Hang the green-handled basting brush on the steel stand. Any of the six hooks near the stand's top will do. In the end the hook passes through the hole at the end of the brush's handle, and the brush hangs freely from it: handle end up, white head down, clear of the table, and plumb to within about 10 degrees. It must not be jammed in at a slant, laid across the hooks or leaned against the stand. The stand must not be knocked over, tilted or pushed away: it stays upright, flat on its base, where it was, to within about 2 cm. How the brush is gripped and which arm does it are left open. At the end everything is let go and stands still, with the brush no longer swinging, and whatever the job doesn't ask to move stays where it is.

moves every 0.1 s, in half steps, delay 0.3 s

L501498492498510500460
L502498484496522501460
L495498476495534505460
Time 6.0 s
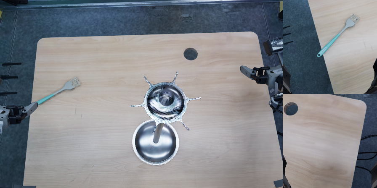C570 R586698350478558578596501527127e590688230 L417692319519557580597500477126e418680197

L492500471493542505460
L490500469491548507463
L490498471491554507477
L491500475491556509491e405422527
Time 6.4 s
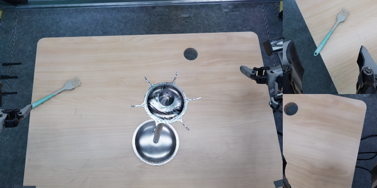C570 R586698350478558578596501527127e590688230 L419692315534560573591500458077e411676198

L491506477491554511500e406408533
L491510477491556511500
L493510481491556511500
L486522468492558519500e409218587
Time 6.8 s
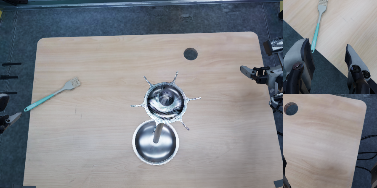C570 R586698350478558578596501527127e590688230 L418691309556565551567501426047e394663202

L462522461488546514500e448258582
L420520448486552518500e483236611
L404520446488540516500e494266592
L377520442489552520500e517268609
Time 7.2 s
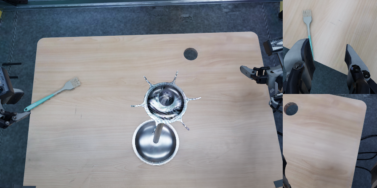C570 R586698350478558578596501527127e590688230 L427690311566567533542503409046e379639213

L353518439489564526500e532284619
L336516437490578532500e550302631
L324510439491590540500e569318640
L317502442494600545500e586336646
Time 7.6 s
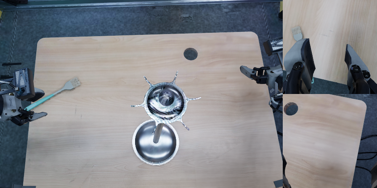C570 R586698350478558578596501527127e590688230 L438694311572567520524504403046e379627226

L319494447494608549500e600358644
L328484454494610549500e609388635
L350480466496608547500e611420620
L385482483500600542500e604454599
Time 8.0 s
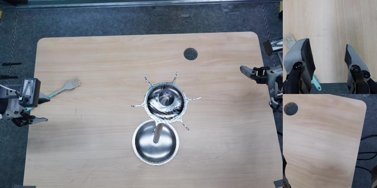C570 R586698350478558578596501527127e590688230 L435701309572569501494508401046e384616241

L430492503502582532500e584486571
L476510515506562515500
L492524513507556509500
L496526515507556507500
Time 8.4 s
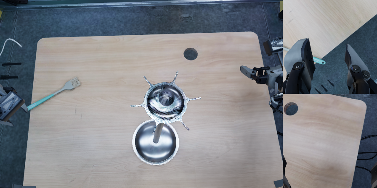C570 R586698350478558578596501527127e590688230 L416700305543583466435502424046e400606259

L498524516509556505500
L496526517509556505500
L494526519511556505500
L497526521510556503500
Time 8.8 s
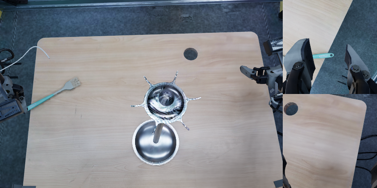C570 R586698350478558578596501527127e590688230 L413704309521588457409501458046e410608266

L499526520508558501500
L499528520508558499500
L499530520510556499500
L497530521510556499500e523494509
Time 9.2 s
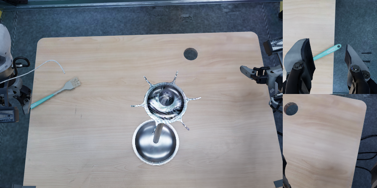C570 R586698350478558578596501527127e590688230 L412709314501592460400500498046e416609269

L501528520508556497500e523494509
L495526523508556497500
L497528523507556495500
L498528518507552495500
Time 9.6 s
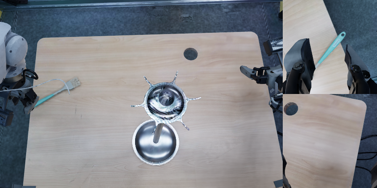C570 R586698350478558578596501527127e590688230 L412715319488595470408500539046e420609271

L500528516505548495500
L500522512503538496500
L499518510501530496500
L499514504499520496500
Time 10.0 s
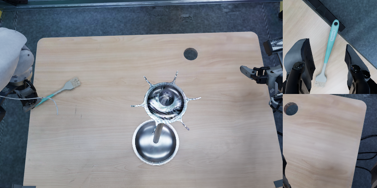C570 R586698350478558578596501527127e590688230 L412720324481597482430499571046e423609272

L499510504500514498500
L498504502500508500500
Le513494504
Le510494503
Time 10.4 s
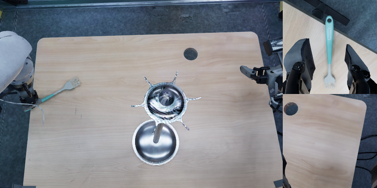C570 R586698350478558578596501527127e590688230 L412724327481597487445500584046e423610272

hold
hold
hold
hold
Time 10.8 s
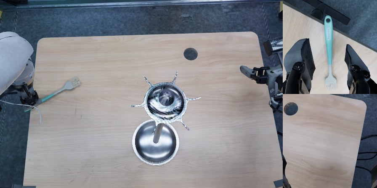C570 R586698350478558578596501527127e590688230 L412724327481597488447500585046e425610273

hold
L504512501500500500488
L510524503500500500488
L510534503500498500492
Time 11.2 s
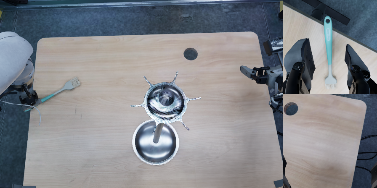C570 R586698350478558578596501527127e590688230 L412724327481597488447500585046e425611273

L508532503
L504528501e521522505
L504520501e521514505
L498516498
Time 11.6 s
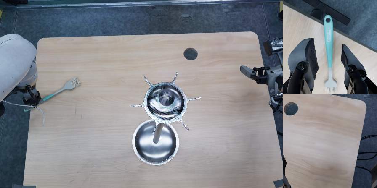C570 R586698350478558578596501527127e590688230 L413728327481597488447500585035e426614273

L498516500
L500518500
L500512500
L502510500500500500495
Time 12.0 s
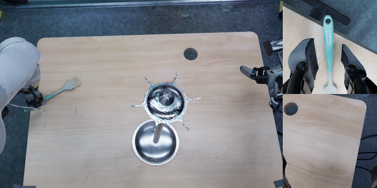C570 R586698350478558578596501527127e590688230 L414732328481597488447500585035e429617274

L502510500500500500495
L502508500500500498494
L502506500e512502502
L502504500502500500471e512498502
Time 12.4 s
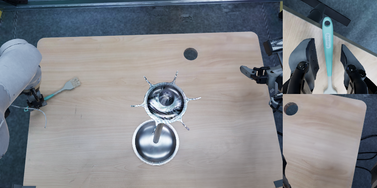C570 R586698350478558578596501527127e590688230 L413734328480597488447500585032e430619274

L496502499500502502472
L498502498500500500484
L498500500500500500487
L500500500500500500487
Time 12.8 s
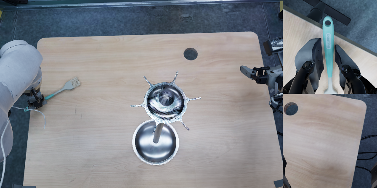C570 R586698350478558578596501527127e590688230 L414735327481598488447500585015e431620274

L500500500500500500487
L500476498500498500490
L502450498500496500490
L511412494502482500490
L522392485502472500490
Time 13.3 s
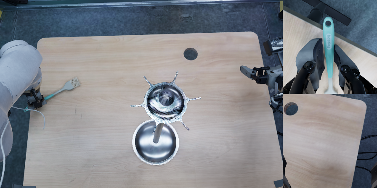C570 R586698350478558578596501527127e590688230 L414734327481597488447500585013e431618274

L539384477503460496490
L549384471507448493490
L552396469509446493490
L552406469509446493490
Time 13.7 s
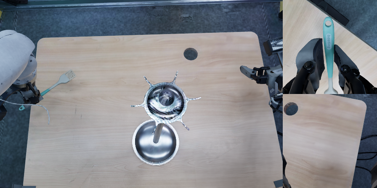C570 R586698350478558578596501527127e590688230 L416718324483598486434500575013e429602273

L554418467509446495490e474422453
L552424469510446497490e473430451
L561430470507446495490
L559432472506446497490
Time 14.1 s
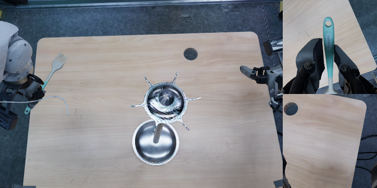C570 R586698350478558578596501527127e590688230 L426698318493599487409499542013e425583265

L557436472500446498490
L555438474496446499490
L553444477488448498490
L554448479481450494490
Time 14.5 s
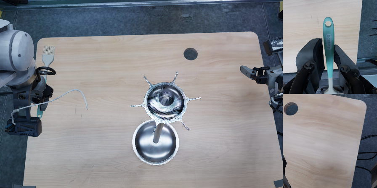C570 R586698350478558578596501527127e590688230 L436685312499599489400500501013e423572257

L550452485479452491490
L549454489476454487490
L547460490474456483490
L545464490471458480490
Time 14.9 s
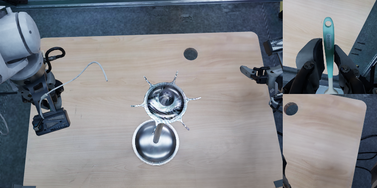C570 R586698350478558578596501527127e590688230 L447674305508597479407500463013e425568255

L541468490471460476490
L539470493472460471490
L537472493471462468490
L535474493473462465490e480516505
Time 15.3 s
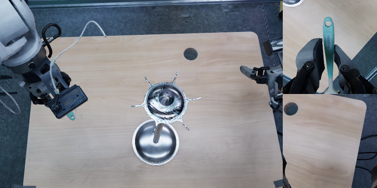C570 R586698350478558578596501527127e590688230 L457666302530589465424500435013e424569256

L533476494475462465490e478514499
L531478490477464465490
L533478490479464460490
L533480490480466458490
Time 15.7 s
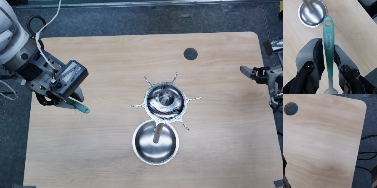C570 R586698350478558578596501527127e590688230 L466659300560570462445502416013e419573257

L535480489484466456490
L535482491486466455490
L535482489488466455490
L537482489492466457490
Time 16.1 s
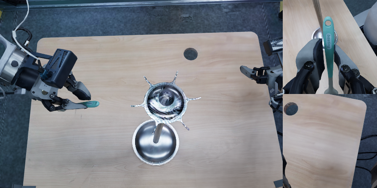C570 R586698350478558578596501527127e590688230 L474654299586543473469502405013e411577255

L535484489495470460490
L533486490497472462490
L527488492498478468490
L523490493499482474490
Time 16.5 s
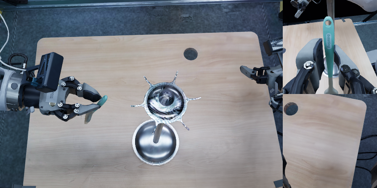C570 R586698350478558578596501527127e590688230 L482649299599512495495502400013e402582252

L518490496502486482490e479528495
L513494494500492488490e483524494
L506496499499496494490
hold
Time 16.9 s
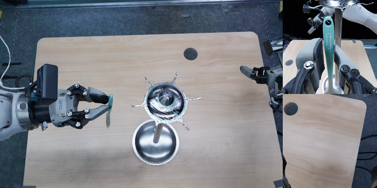C570 R586698350478558578596501527127e590688230 L487647298599492511511502401013e398588251

hold
hold
L513496488
L523494477
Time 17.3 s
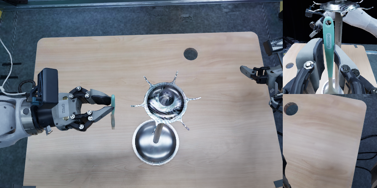C570 R586698350478558578596501527127e590688230 L488646298598488513514501401013e396590250

L529492474
L530494480
L523498489
L515500494
L506502499
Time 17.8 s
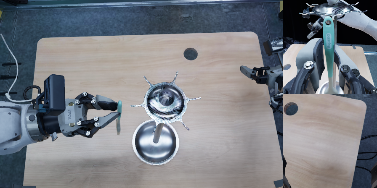C570 R586698350478558578596501527127e590688230 L493646294598488514514501401013e396590250

hold
hold
hold
L506502501
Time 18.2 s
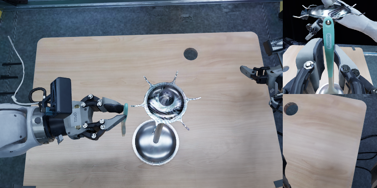C570 R586698350478558578596501527127e590688230 L495646293598488514514501401013e397589251

L510506503
L512506502
L512506502
L512506502
L510506503502500498490
L512506502501500494490
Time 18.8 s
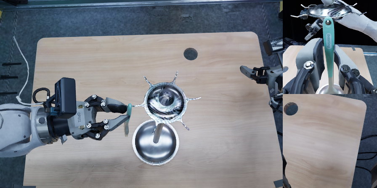C570 R586698350478558578596501527127e590688230 L497647293598488514514501401013e398590253

L512504502501500490490
L508504501501500492490
L504502501501500492490
L504500501502500488490
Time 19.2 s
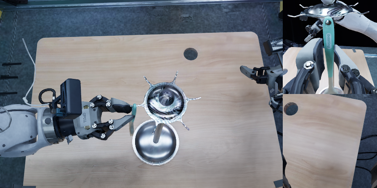C570 R586698350478558578596501527127e590688230 L500648294598485513514501401013e400592255

L504502499503500492490
Le494512499
Le493506495
hold
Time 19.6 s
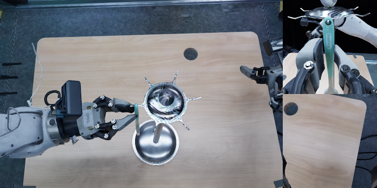C570 R586698350478558578596501527127e590688230 L501648294597478514514501401013e401596257

hold
hold
L498500500500500500529
L498500500500500500529
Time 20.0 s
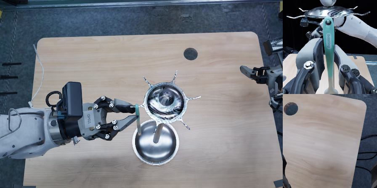C570 R586698350478558578596501527127e590688230 L501648294596477513514501401013e400598257

L494500501500500500524
L490500499500500500506
L469502496
L453502494
L466502499e468510472
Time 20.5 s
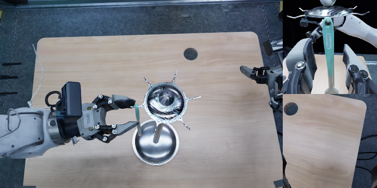C570 R586698350478558578596501527127e590688230 L500648294596477513514501401041e400598257

L470502500e468514472
L467502498
L467504498
L473506498
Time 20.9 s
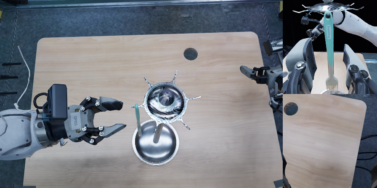C570 R586698350478558578596501527127e590688230 L493649293597478513514501401041e395598253

L480504499
L482502500e483510482
L484502498e481512480
L486502500
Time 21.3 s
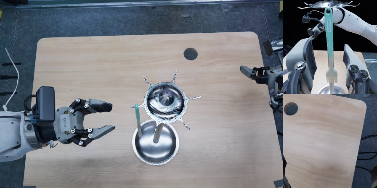C570 R586698350478558578596501527127e590688230 L488650292596477513514501401041e392600250

L486502500
L486502500
L490502499
hold
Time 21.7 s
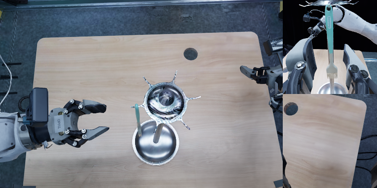C570 R586698350478558578596501527127e590688230 L485650292597477513514501401041e389601247

hold
hold
hold
hold
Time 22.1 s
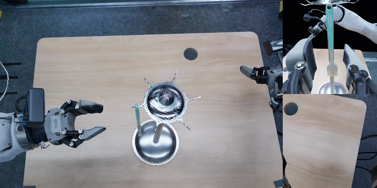C570 R586698350478558578596501527127e590688230 L484650292596477513514501401041e389601246

hold
hold
hold
hold
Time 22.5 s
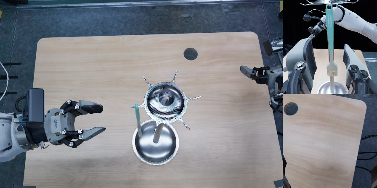C570 R586698350478558578596501527127e590688230 L483650291596477513514501401041e389601246

hold
hold
hold
hold
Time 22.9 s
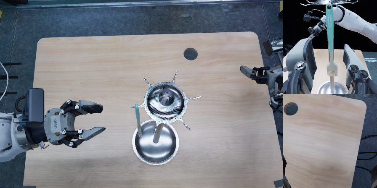C570 R586698350478558578596501527127e590688230 L483650291596477513514501401041e389601246

hold
hold
hold
hold
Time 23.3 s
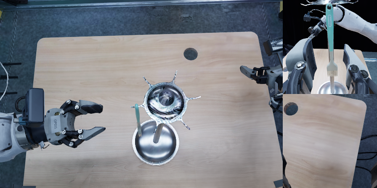C570 R586698350478558578596501527127e590688230 L483650291596477513514501401041e389601246

done
